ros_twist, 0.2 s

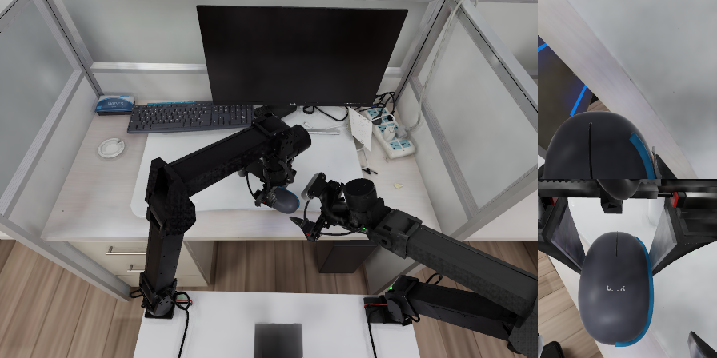R 214 -52 175, 45 73 -51, 85 -53 0, 88. L 252 12 151, -6 -6 -100, 85 -53 -2, 59. Camera -155 43 847, 55 -1 -83, 2 -100 2

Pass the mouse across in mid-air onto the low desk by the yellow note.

right_twist: {linear: {x: 0.054, y: 0.095, z: -0.069}, angular: {x: -0.01, y: 0.01, z: 0.00}}
right_gripper: {position: 0.088}
left_twist: {linear: {x: 0.003, y: 0.003, z: -0.005}, angular: {x: 0.02, y: 0.02, z: 0.01}}
left_gripper: {position: 0.019}
